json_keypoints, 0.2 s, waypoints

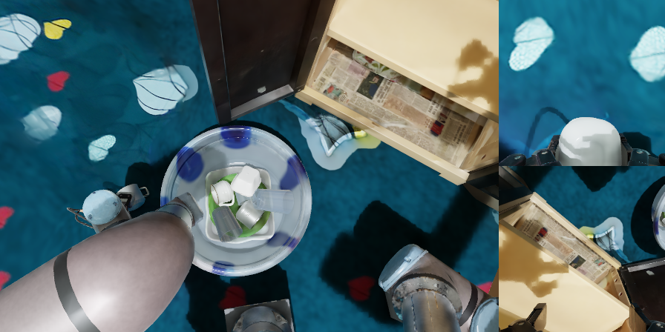R 376 -274 622, 47 3 -88, -2 100 3, 87. L 298 565 77, -16 14 -98, 65 76 0, 62. Camera 209 219 1101, 24 -4 -97, -14 -99 0
{"right": {"points": [319.8, -277.8, 727.9, 377.4, -327.6, 620.6, 375.1, -220.2, 623.4]}, "left": {"points": [317.3, 547.9, 194.1, 324.1, 595.8, 76.9, 271.2, 533.5, 76.9]}}

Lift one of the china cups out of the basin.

{"right": {"points": [319.8, -277.8, 727.9, 377.4, -327.7, 620.7, 375.1, -220.2, 623.4]}, "left": {"points": [312.6, 549.2, 162.6, 305.9, 582.7, 45.7, 278.7, 550.4, 45.6]}}
